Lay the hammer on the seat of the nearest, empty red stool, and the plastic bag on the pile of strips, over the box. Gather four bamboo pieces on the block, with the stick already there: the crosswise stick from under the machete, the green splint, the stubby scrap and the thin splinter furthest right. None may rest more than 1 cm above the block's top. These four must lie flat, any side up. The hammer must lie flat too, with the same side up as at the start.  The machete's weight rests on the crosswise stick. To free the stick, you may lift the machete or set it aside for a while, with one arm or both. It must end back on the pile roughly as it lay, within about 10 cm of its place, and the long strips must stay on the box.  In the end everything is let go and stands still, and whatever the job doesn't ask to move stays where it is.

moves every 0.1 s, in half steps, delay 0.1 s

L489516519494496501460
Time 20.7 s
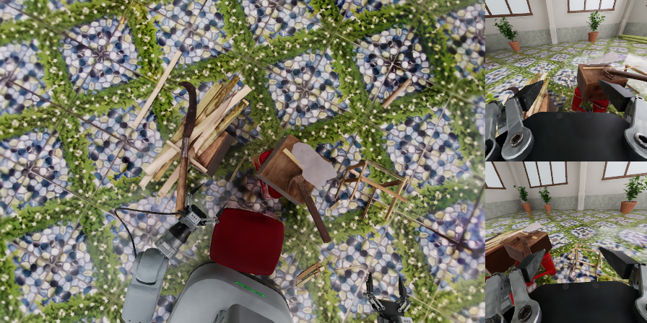C586 R626697168514528595599500485102e574706021 L482696239563527573575503434102e405708105

L479534541486490503460
L474544552483488503464e466484549
L475542553484488501483e458474551
L472550551482488505494
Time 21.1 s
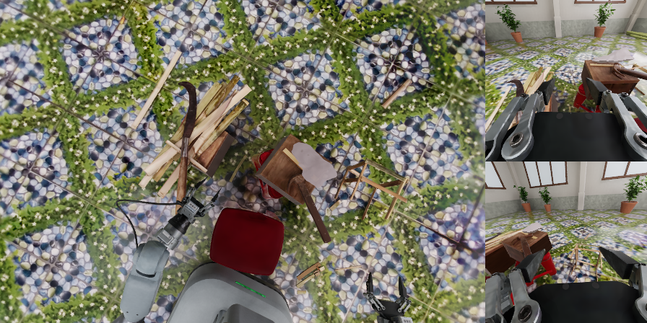C586 R626697168514528595599500485102e574706021 L478701247558534575579499439059e401707112

L483534532489492502500
L483528535492492502500e474478533
L477540545486488503500e456458550
L470550550483486507500
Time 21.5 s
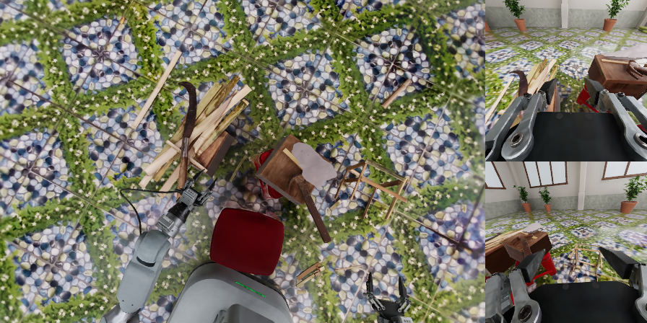C586 R626697168514528595599500485102e574706021 L473708255551541575584495446055e397704120

L481536531489492505500
L483530535491492503500e476470542
L477540545485486504500e472460558
L469548552483484507500
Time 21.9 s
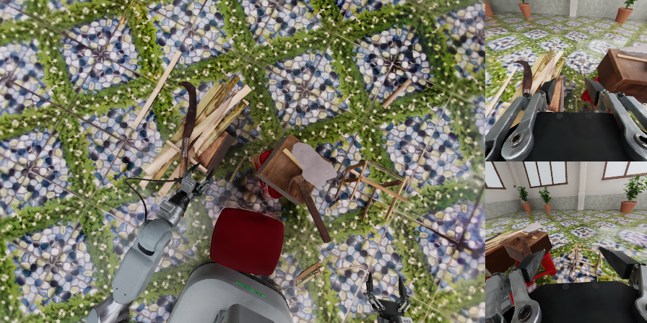C586 R626697168514528595599500485102e574706021 L469716263544550575588492453055e391698130

L483534532489490505500
L481532535491490506500e485468546
L477540545487484505500e484460562
L466546552486482510500
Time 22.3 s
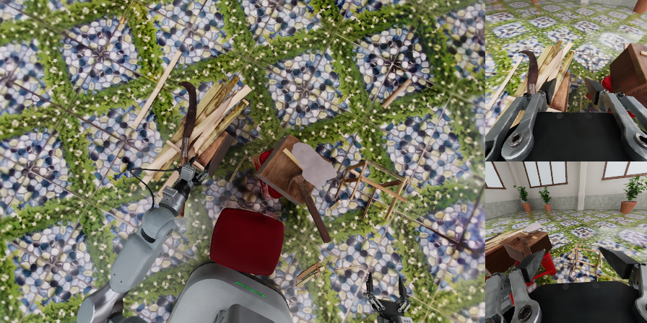C586 R626697168514528595599500485102e574706021 L464723271535558574592492463055e388692141

L467548548484480509500
L463546547484478509500e504472568
L466538542487482508500e497458564
L455538537486482510500
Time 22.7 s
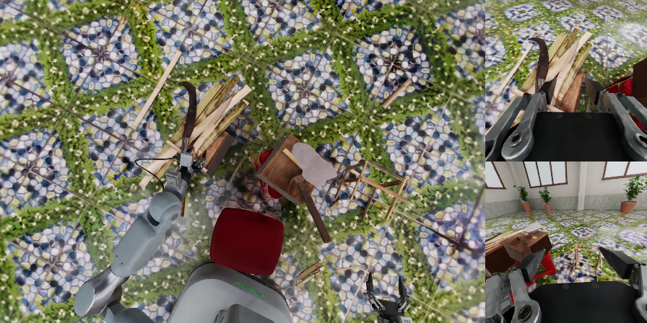C586 R626697168514528595599500485102e574706021 L458732281521567571597494477055e389688154

L451538532483480507500
L455530530485482507500e509480543
L472518520492490504500e496464531
L472514512495492504500
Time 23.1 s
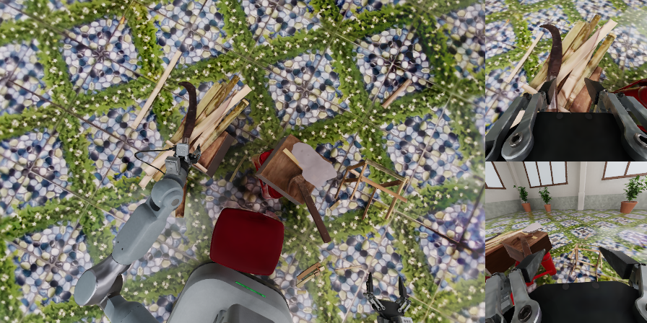C586 R626697168514528595599500485102e574706021 L449739287509575566599497490055e391684163

L470516508493492503500
L472514510492492502500e498474520
L477512509493492503500e494464523
L475508507495494504500
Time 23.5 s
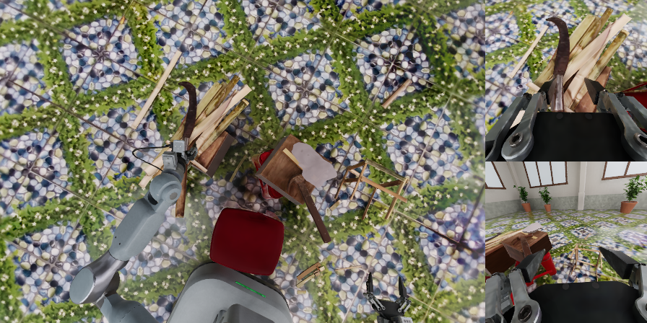C586 R626697168514528595599500485102e574706021 L444741289504578562600498495055e390680166

L483510503496496502500
L482508505496494502500
L487508505496494502500e496468517
L488508504496496499500e493458517
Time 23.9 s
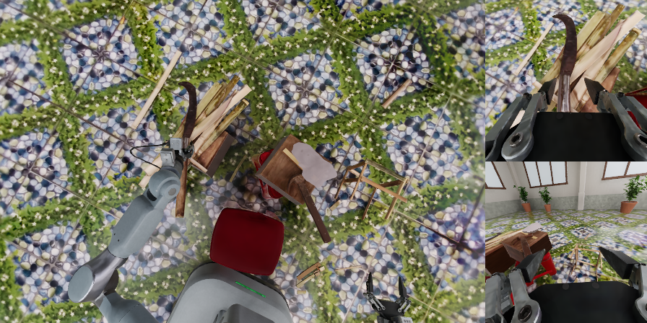C586 R626697168514528595599500485102e574706021 L441743290501580560600500499055e390678169

L482504505
L493504503
hold
hold
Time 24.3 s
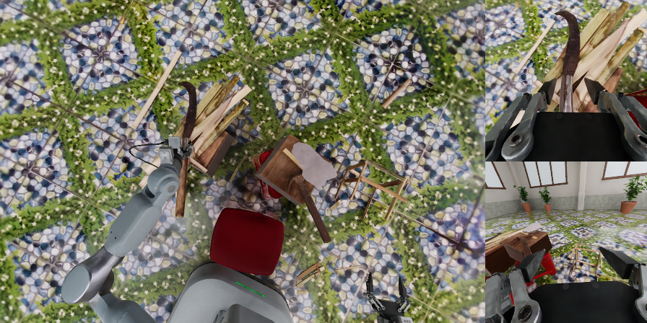C586 R626697168514528595599500485102e574706021 L439744290500581559600500501055e390673170

hold
hold
L492528502
L483554503499504502500
L483568500
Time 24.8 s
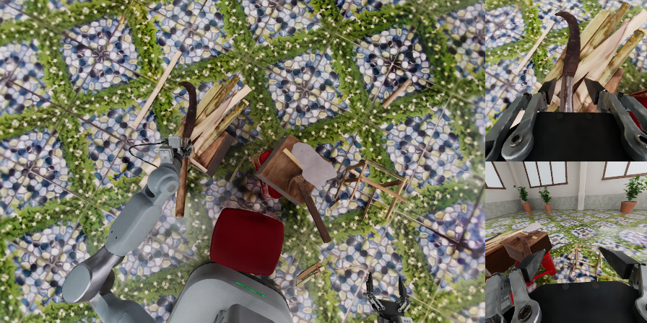C586 R626697168514528595599500485102e574706021 L439746291500580559600500499055e390674171

L487560501e503494507
L494546501e500488510
L492534502
L496516502500502500460
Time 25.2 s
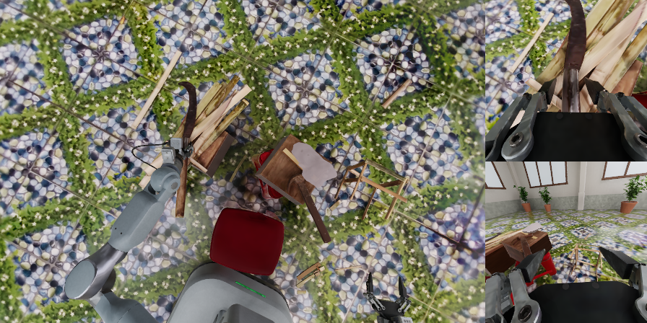C586 R626697168514528595599500485102e574706021 L437757291500581559600500499055e391674172

L500506500500502500460
L499498502500500500460
L497500501500500500469
L496500499500500500469
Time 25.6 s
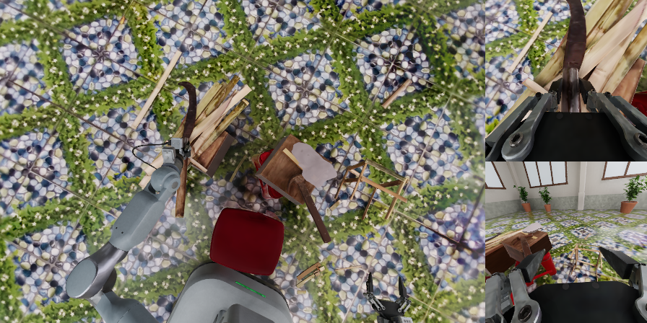C586 R626697168514528595599500485102e574706021 L437759291501581558600500498032e391675172

L496500499500500500469
L497482501
L497466501
L499446504
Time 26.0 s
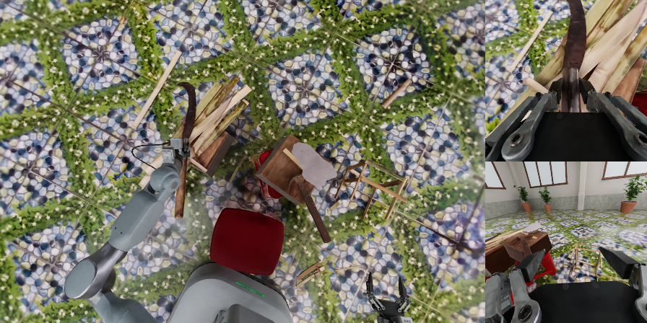C586 R626697168514528595599500485102e574706021 L436758290501582557600500498032e390673172

L505428511
L505444513506500499490e492468504
L507466515506500499490e497480505
L506486509
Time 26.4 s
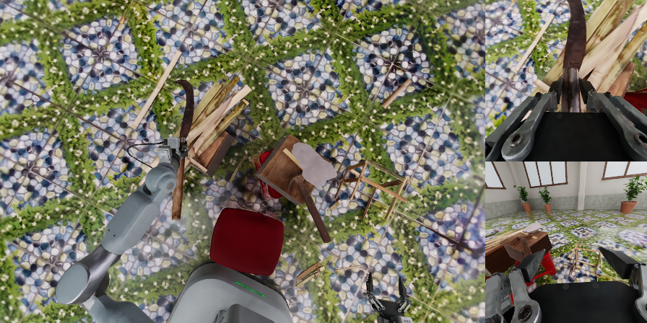C586 R626697168514528595599500485102e574706021 L436750290501582557600501498032e389669172

L507488507
L506484509
L506484509
L504486508
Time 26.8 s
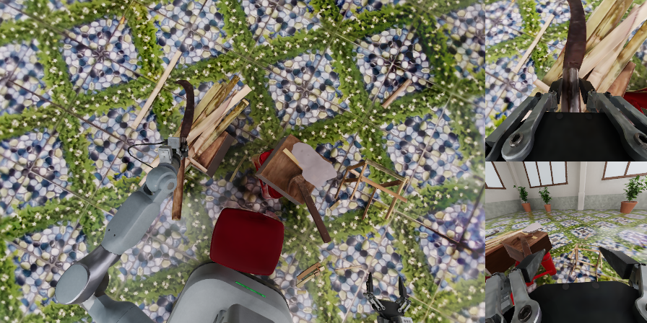C586 R626697168514528595599500485102e574706021 L436750290501582557600501498032e389668172

L503490507
L499494504
hold
hold
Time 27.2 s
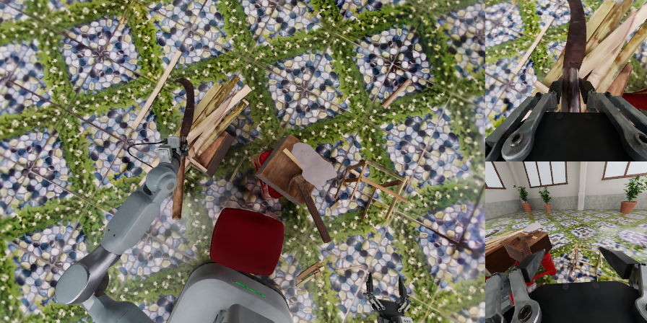C586 R626697168514528595599500485102e574706021 L437749291501581558600500498032e389669173

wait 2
L497496508497492501490
L494494513493484500490
L496490519489476498490
L497488522488470499490e541530543
L500488522491466499490e543522544
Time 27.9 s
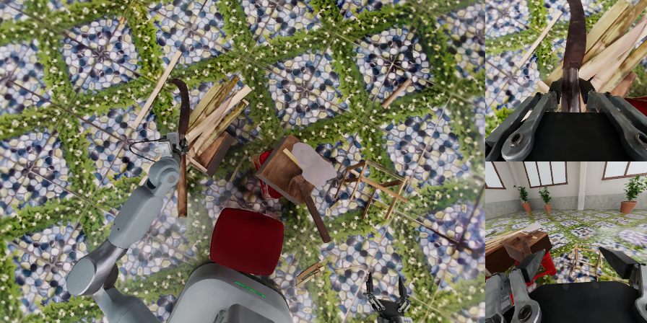C586 R626697168514528595599500485102e574706021 L435748294493585553599501512032e394674176

L501490516493466503490
L507498505495468504490
L512500501498468503490
L512504496501466506490e541512533
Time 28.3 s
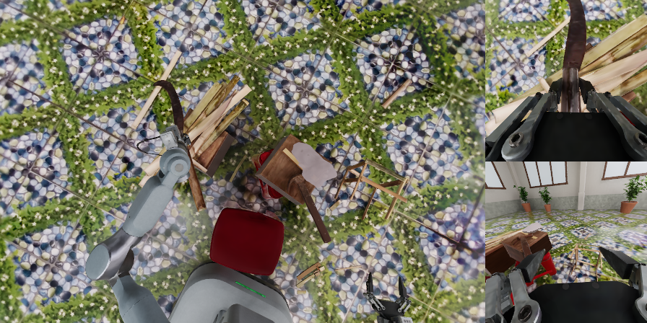C586 R626697168514528595599500485102e574706021 L435745296479586546593503537032e403680184

L513506495501468506490e541508533
L515512496503470507490
L514520500505468506490
L512544504509476504490
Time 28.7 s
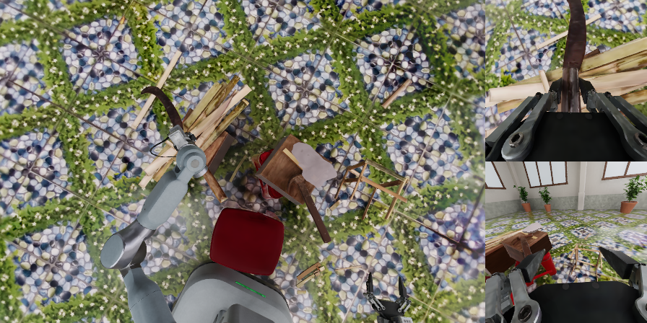C586 R626697168514528595599500485102e574706021 L437746296465584542580504559032e411683190

L510562510513484502490e519520504
L503550502506494502490e506506502
L501536496
L501528498
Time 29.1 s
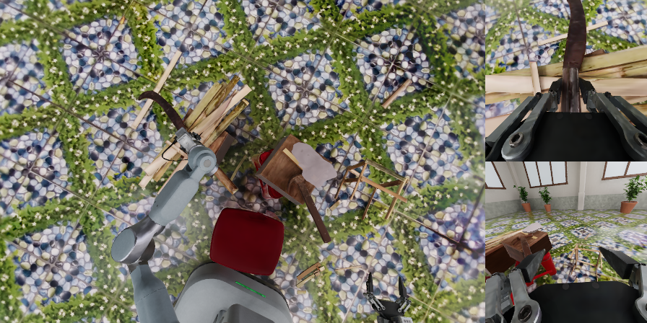C586 R626697168514528595599500485102e574706021 L438754298461581543574500568032e416687191

L501524496499500502519
L502516494499502502519
L502508497499502502516
L503512492497502501505
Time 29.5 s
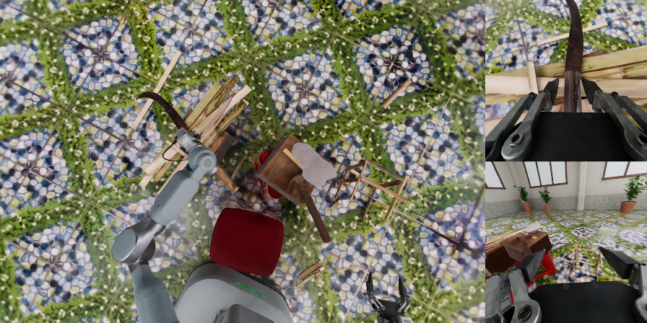C586 R626697168514528595599500485102e574706021 L438756299460580544573499568047e416687191

L504514491
L504514491
L503512492
L507492490
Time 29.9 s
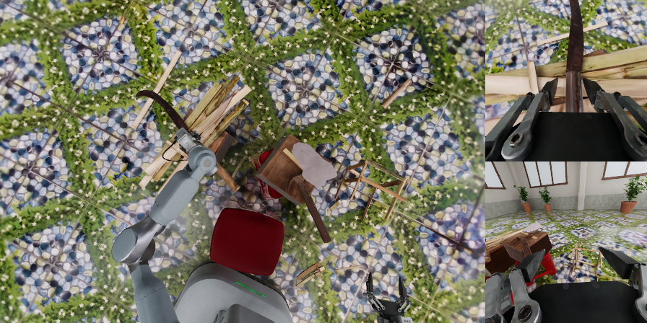C586 R626697168514528595599500485102e574706021 L438756298460581544574499568049e416687191

L511472488
L510456490
L510448492
L508466496
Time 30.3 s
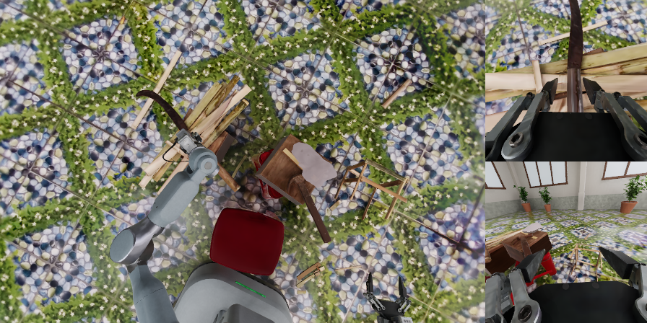C586 R626697168514528595599500485102e574706021 L440751296460581543574500567049e415686191

L504486501e495486507
Le497488505
L496498502
hold
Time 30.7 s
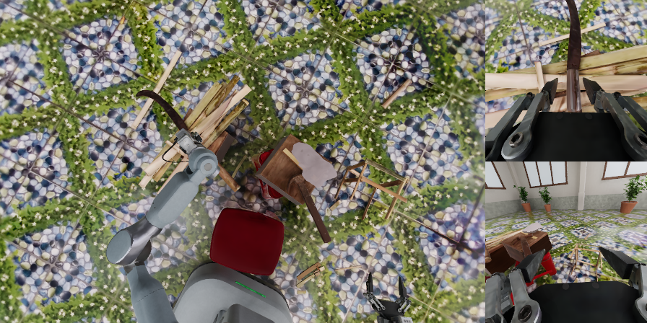C586 R626697168514528595599500485102e574706021 L440748295461581544574500567049e414684192

hold
hold
L481488496496496495487
L465476491492492487487
L446476487489484485491
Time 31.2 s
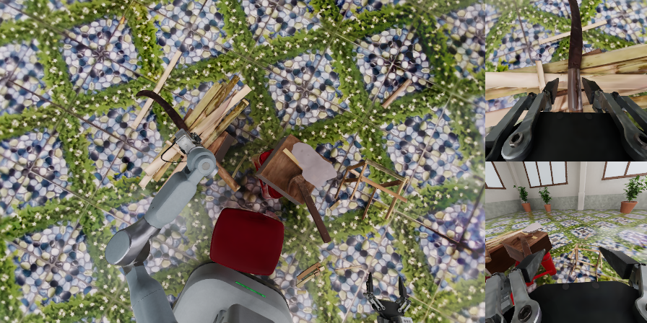C586 R626697168514528595599500485102e574706021 L439748294463583541573499568042e412683191

L446488482486484485500
L452498481486486488500e478468497
L460496484491488492500e477466499
L467496487495492494500
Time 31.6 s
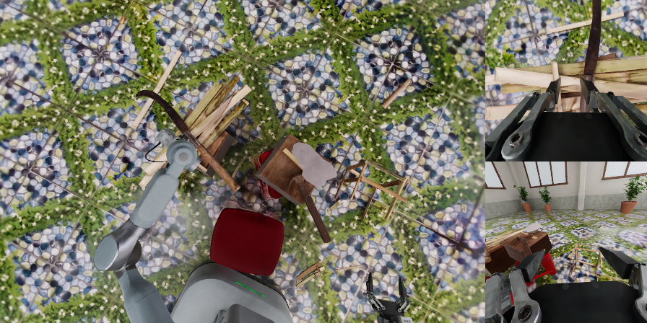C586 R626697168514528595599500485102e574706021 L429746291468590529566499575037e408678190

L479500488495494494500
L480498491495494497500
L482500490495496497500e492478502
L486498493495496497500e489472502
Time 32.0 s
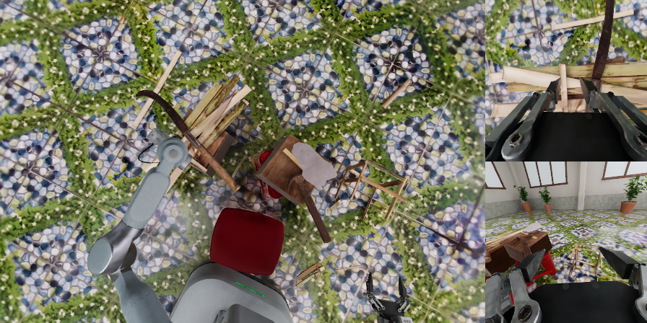C586 R626697168514528595599500485102e574706021 L425745288471592525562499578037e405675189

L482496495496496499500
L486498493495496497500
L486500493
L491498496
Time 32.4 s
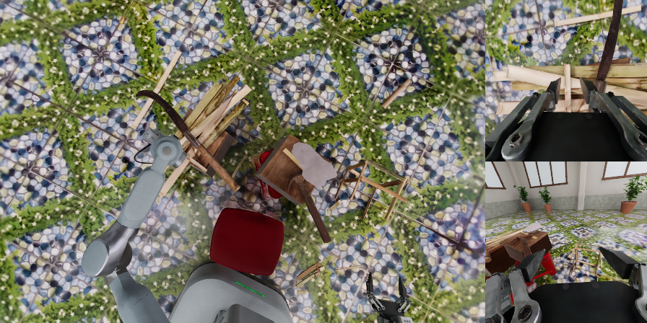C586 R626697168514528595599500485102e574706021 L422745287472594521560500580037e404671190

Le496488502
Le498488503
hold
hold
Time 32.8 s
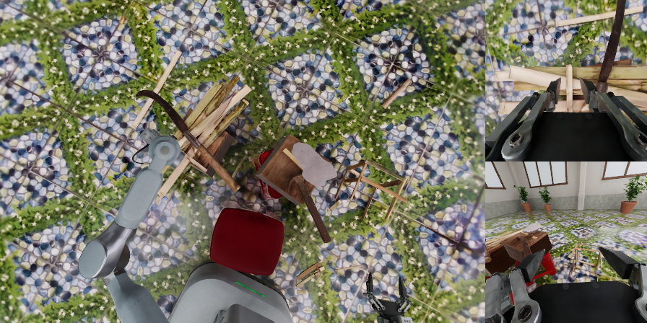C586 R626697168514528595599500485102e574706021 L421745286472594521560500580037e403670189

hold
L496528502
L489556502
L482570497
L484562499
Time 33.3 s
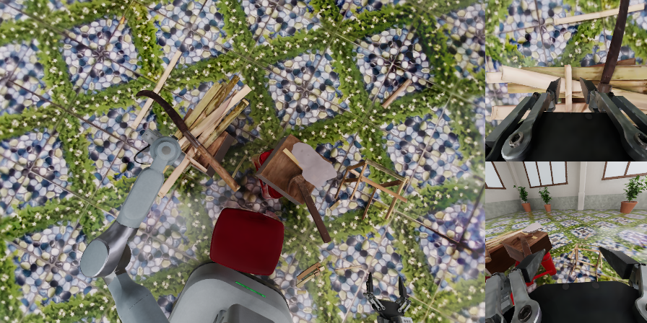C586 R626697168514528595599500485102e574706021 L421751287473594521560499580037e404671189

L490548500
L493538500
L496520499499498502492
L497508498499498502492e499492504
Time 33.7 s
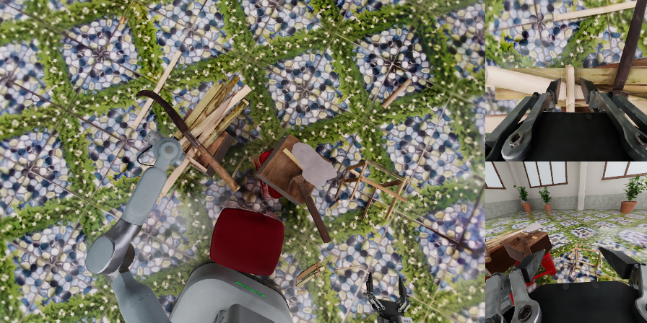C586 R626697168514528595599500485102e574706021 L419760288473594521560500580036e405674190

L498502499500500500484e498490503
L498500499500502500484
L498500499500500500484
L498502499500500500487
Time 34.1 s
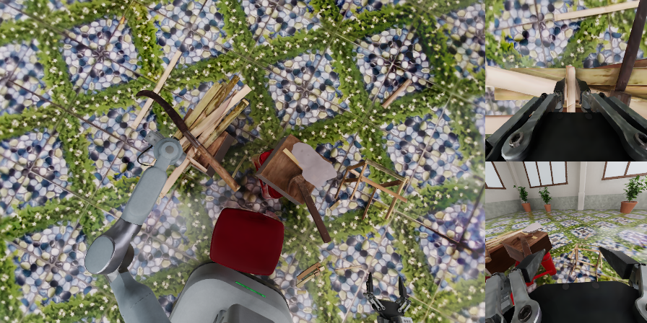C586 R626697168514528595599500485102e574706021 L419760288472594521560500580018e405673190

L498502499500500500489
L498502499500500500493
L498502499500500500493
L498484499500500500493
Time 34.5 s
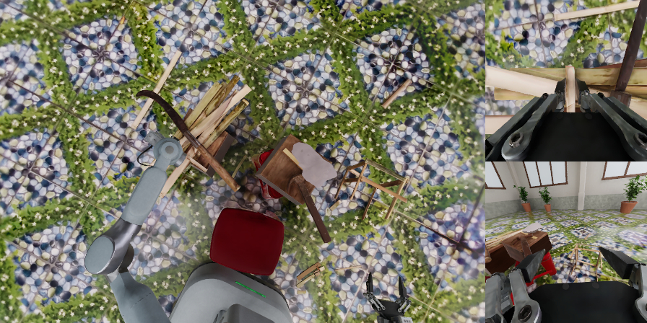C586 R626697168514528595599500485102e574706021 L419760288472594521560500580017e405672190

L498468499
L501448503
L505440506
L505460506
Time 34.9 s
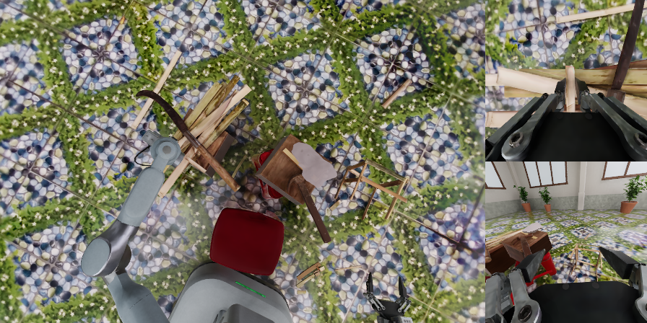C586 R626697168514528595599500485102e574706021 L418754287472594520559501580017e404671189

L505482503
L503496499
hold
hold
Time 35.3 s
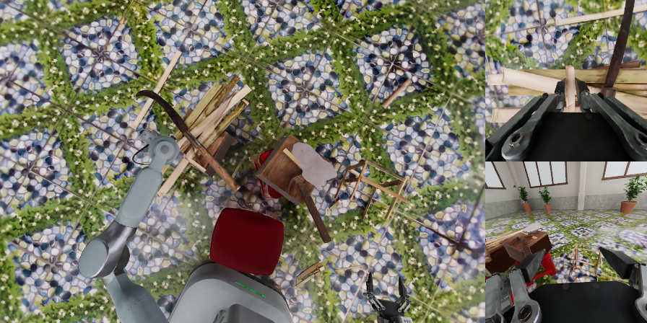C586 R626697168514528595599500485102e574706021 L419751287472594521560500580017e403670189

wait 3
L527488497498508496490
L553476493496518492490
L569470494497522491490
L569470492497522491490
L570472490497522491490
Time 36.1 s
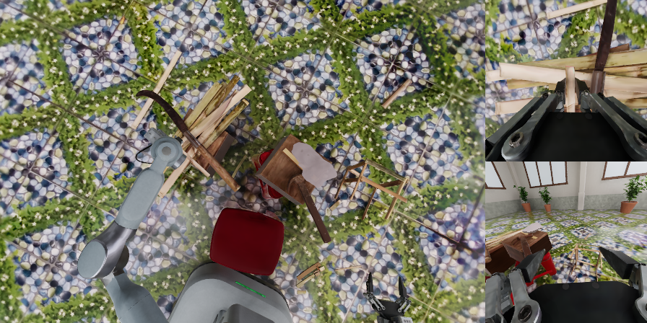C586 R626697168514528595599500485102e574706021 L429747285480596521569499573017e403669190

L547480496499516494490
L548482497502516494490
L561482493501520491490
L573478492502522489490
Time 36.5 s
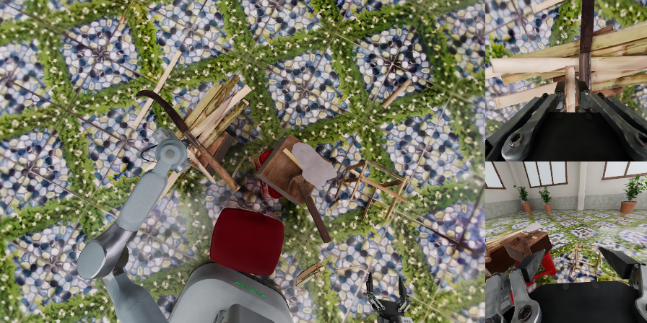C586 R626697168514528595599500485102e574706021 L440743284487597522577496563017e403668190

L548484497502514494490
L552486499502514494490
L567486498504516491490e503490507
L581482495507520490490e503490507
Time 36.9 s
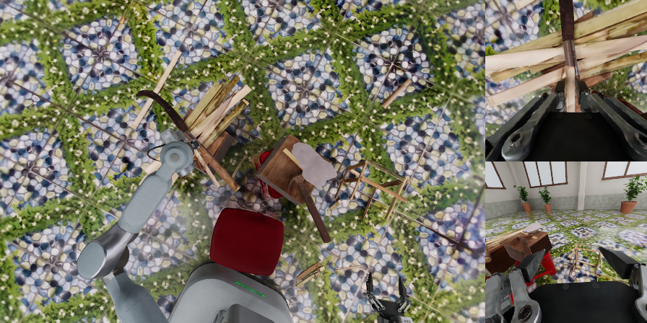C586 R626697168514528595599500485102e574706021 L452740283495597524584491554017e403668190

L548488494505514496490
L548492497502512497490
L564490498502512497490
L577488497502514497490
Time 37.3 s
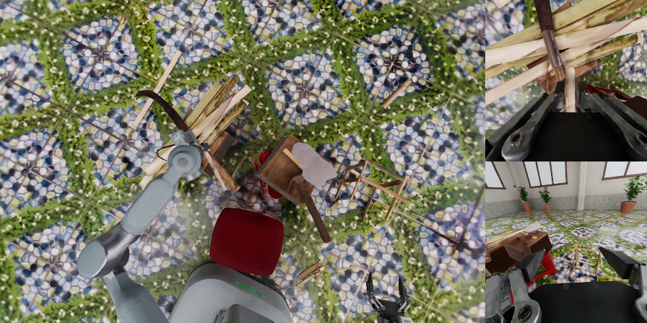C586 R626697168514528595599500485102e574706021 L463737282502596527588486545017e405667192

L551492496502510497490
L549492500501508498490
L562490499501510498490
L579488498502514497490
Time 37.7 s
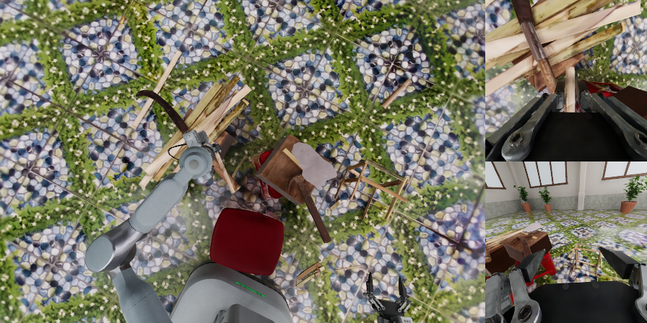C586 R626697168514528595599500485102e574706021 L476735281506596527591483539017e409669195

L547492499503510499490
L550492498501508498490e519492515
L562492499501508498490e527492521
L577488497502512497490
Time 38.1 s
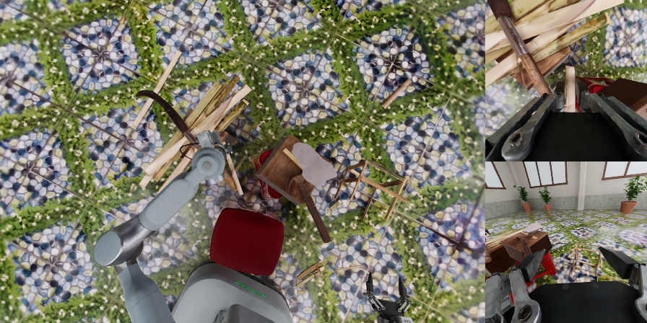C586 R626697168514528595599500485102e574706021 L487733281509596528593482533017e414669198

L550494498501508498490
L548492501501508498490
L559492502503508499490
L574490498503510499490
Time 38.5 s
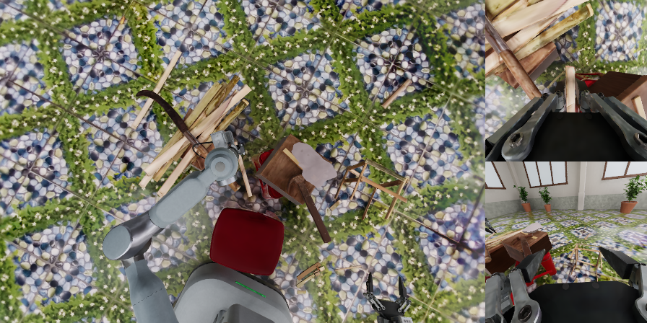C586 R626697168514528595599500485102e574706021 L500731280513595528594480527017e420669202

L548494497501508498490e525488517
L546492500501508498490e525484517
L557490503500508500490
L577488497501510498490
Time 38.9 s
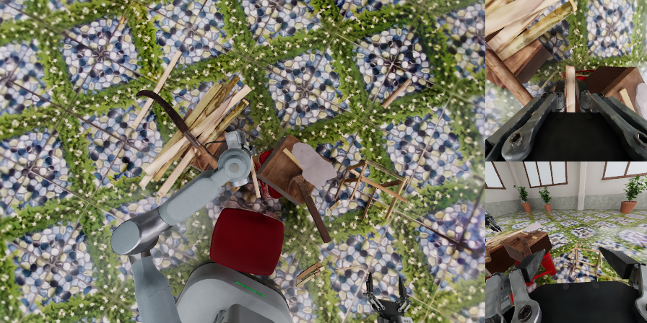C586 R626697168514528595599500485102e574706021 L511729280515595528595478521017e426668206

L549494500501506498490
L545494502500506500490
L559492502502508501490
L577488497503510499490e550484520
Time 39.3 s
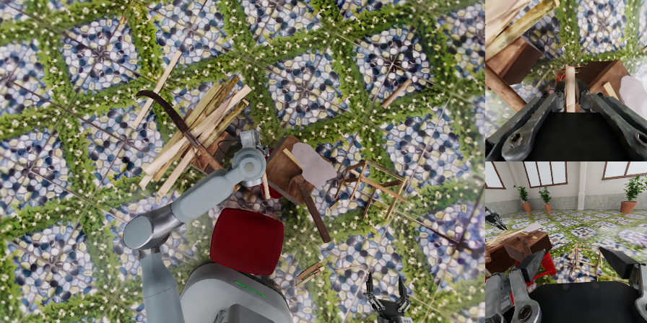C586 R626697168514528595599500485102e574706021 L523727279518595527596477515017e435668209

L549494500501506498490e530482513
L545506502501506498490
L555518501500508500490
L556518497500508500490
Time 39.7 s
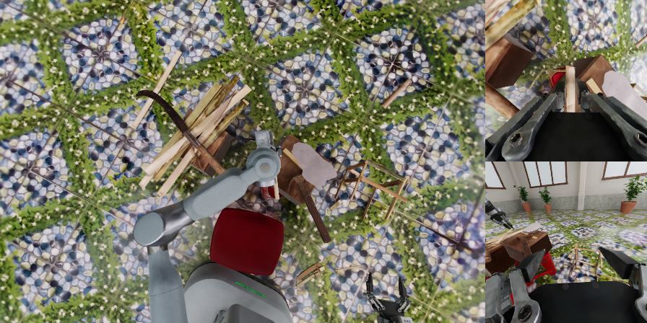C586 R626697168514528595599500485102e574706021 L535727279520594527597476510017e442667212

L523522501
L502530504
L499526502500500500514
L500514500500500500513
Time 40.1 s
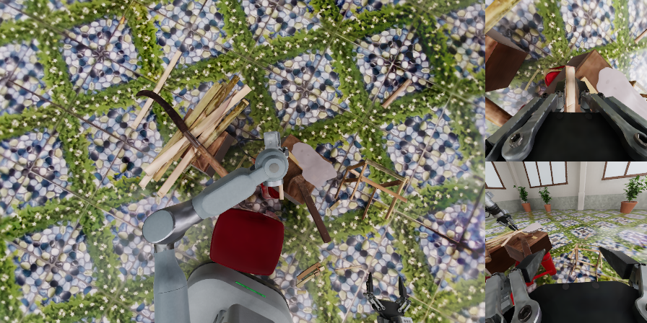C586 R626697168514528595599500485102e574706021 L540731279521594527597476508017e447668212

L500502500502500501510
hold
hold
hold
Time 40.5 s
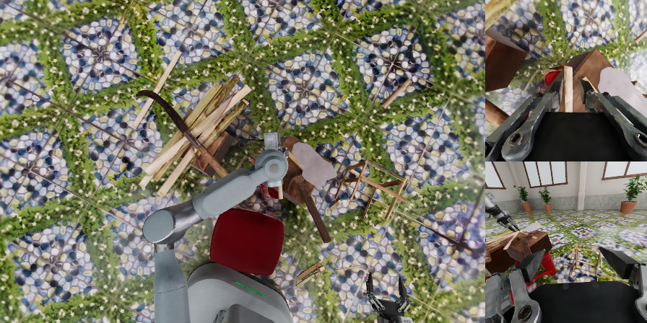C586 R626697168514528595599500485102e574706021 L540732279521594527597476508028e446668212

hold
L497486498
L495468494
L497452493
L497446493e489470505
